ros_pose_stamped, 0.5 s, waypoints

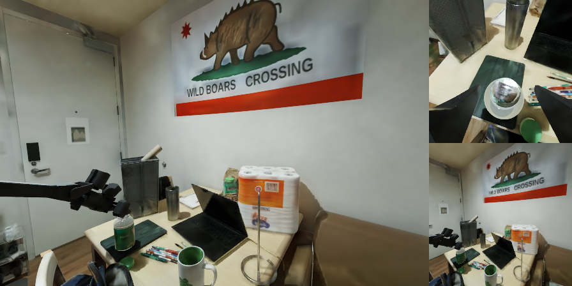R 498 171 192, 73 26 -63, 33 -94 0, 78. Camera 233 -622 558, 74 66 -10, 67 -75 -1
pose: {position: {x: 0.4980, y: 0.1709, z: 0.1920}, orientation: {x: -0.890, y: -0.152, z: -0.423, w: 0.073}}
gripper: {position: 0.0780}

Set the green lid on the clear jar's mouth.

pose: {position: {x: 0.4549, y: 0.1159, z: 0.2491}, orientation: {x: -0.933, y: -0.159, z: -0.319, w: 0.057}}
gripper: {position: 0.0782}
